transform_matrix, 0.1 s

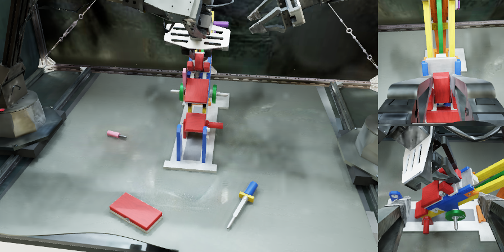R 101 -129 312, -1 92 -39, 100 2 3, 66. L 131 0 210, 71 0 -70, -3 -100 -3, 21. Camera -745 -87 587, 82 11 -56, 13 -99 0
right matrix: -0.034 0.999 -0.011 0.101 0.390 0.024 0.921 -0.129 0.920 0.027 -0.390 0.312; gripper: 0.066
left matrix: 0.701 -0.032 0.712 0.131 -0.044 -0.999 -0.002 0.000 0.711 -0.030 -0.702 0.210; gripper: 0.021

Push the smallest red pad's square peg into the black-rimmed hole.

right matrix: -0.035 0.999 -0.011 0.101 0.389 0.024 0.921 -0.129 0.920 0.028 -0.390 0.312
left matrix: 0.704 -0.028 0.710 0.136 -0.040 -0.999 0.000 -0.001 0.709 -0.029 -0.704 0.204; gripper: 0.000
